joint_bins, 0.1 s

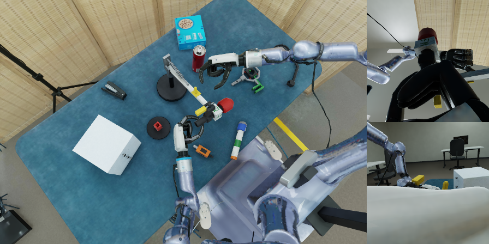R joints 38 -79 55 -87 -35 -6 -3, 447 -38 252, -31 95 0, 95 30 -11, 45, tips -25 90 119, -43 124 140, -31 76 72, -48 78 65, -63 79 55. L joints -34 -105 -8 -65 95 69 -68, 378 59 162, -12 -94 33, 99 -9 9, 26, tips 10 94 114, 31 115 139, 28 79 84, 44 75 72, 59 76 62. Camera 242 261 920, 22 -19 -96, -65 -76 0

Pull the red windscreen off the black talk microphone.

120 133 110 99 127 169 119 177 127 126 130 128 131 128 128 128 128 128 128 128 128 128 128 128 128 128 128 128 128 128 1 128 128 128 128 128 128 128 128 128 128 128 128 128 128 128
